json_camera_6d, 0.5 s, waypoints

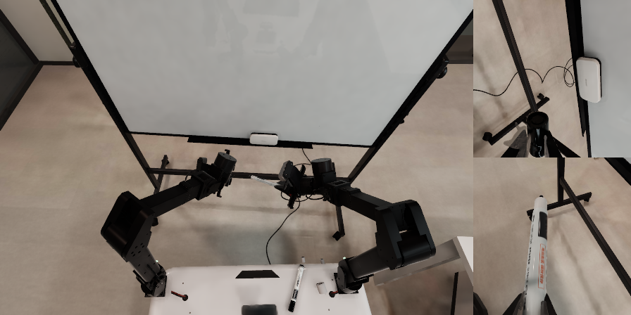R 155 104 932, -75 6 66, 42 -74 53, 14. L -32 44 955, 16 -18 97, 23 -95 -21, 15. Camera 919, -2 -57 -82
{"right": {"position": [0.155, 0.104, 0.932], "rotation": [-0.515, -0.676, -0.527, 0.417, -0.735, 0.534], "gripper": 0.014}, "left": {"position": [-0.032, 0.044, 0.955], "rotation": [-0.958, -0.262, 0.115, 0.235, -0.949, -0.211], "gripper": 0.015}}

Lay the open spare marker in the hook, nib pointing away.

{"right": {"position": [0.156, 0.105, 0.928], "rotation": [-0.511, -0.671, -0.536, 0.406, -0.739, 0.538], "gripper": 0.000}, "left": {"position": [-0.033, 0.045, 0.956], "rotation": [-0.954, -0.275, 0.123, 0.246, -0.947, -0.208], "gripper": 0.000}}
